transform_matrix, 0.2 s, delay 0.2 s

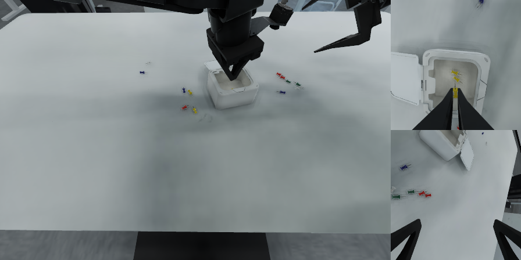R 606 -254 111, 13 74 -66, 61 47 64, 99. L 500 -57 64, 8 -21 -97, -94 -33 -1, 6. Base. Camera 216 23 288, 51 1 -86, 1 -100 -1
right matrix: -0.784 0.607 0.130 0.606 0.485 0.467 0.740 -0.254 0.388 0.643 -0.660 0.111; gripper: 0.099
left matrix: 0.324 -0.942 0.084 0.500 -0.919 -0.335 -0.210 -0.057 0.226 -0.009 -0.974 0.064; gripper: 0.006
base: 0.000 0.000 0.000

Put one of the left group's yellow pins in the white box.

right matrix: -0.784 0.607 0.129 0.606 0.484 0.467 0.740 -0.254 0.389 0.643 -0.660 0.111; gripper: 0.100
left matrix: 0.327 -0.942 0.074 0.499 -0.919 -0.335 -0.209 -0.057 0.222 0.000 -0.975 0.046; gripper: 0.021
